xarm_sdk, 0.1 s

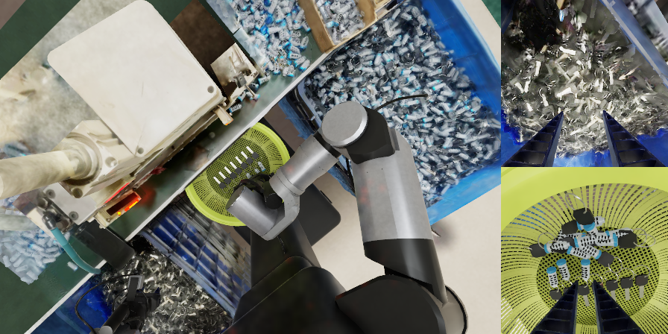R 191 -109 -77, 0 0 -100, 19 98 1, 22. L 128 451 -134, -5 5 -100, -71 -71 0, 54. Camera 324 -236 756, -13 12 -99, -68 -73 0
right.set_servo_cartesian([190.9, -108.8, -77.0, 179.7, 0.2, 168.8])
right.set_gripper_position(181)
left.set_servo_cartesian([127.7, 451.1, -134.4, -179.8, 4.0, -45.1])
left.set_gripper_position(442)

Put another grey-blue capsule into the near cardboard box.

right.set_servo_cartesian([189.8, -109.4, -78.9, 179.9, 0.0, 168.7])
right.set_gripper_position(175)
left.set_servo_cartesian([128.0, 451.1, -134.4, -179.8, 3.9, -45.1])
left.set_gripper_position(455)
